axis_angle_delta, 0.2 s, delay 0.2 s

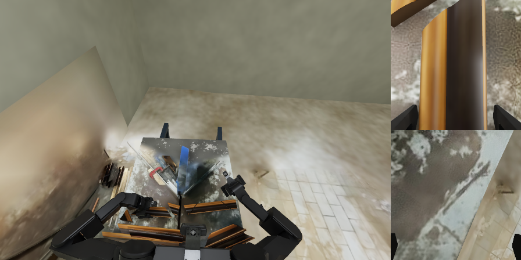R 449 -233 79, 59 0 -81, 48 -80 35, 99. L 281 257 14, -1 -51 -86, -100 2 0, 66. Camera -65 0 1085, 70 1 -71, 4 -100 2

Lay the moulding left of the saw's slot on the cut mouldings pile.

right position: -0.1 0.2 -0.1
left position: 0.1 0.0 0.4; rotation: 0.08 -0.96 -0.27 0.5; gripper: 3.7
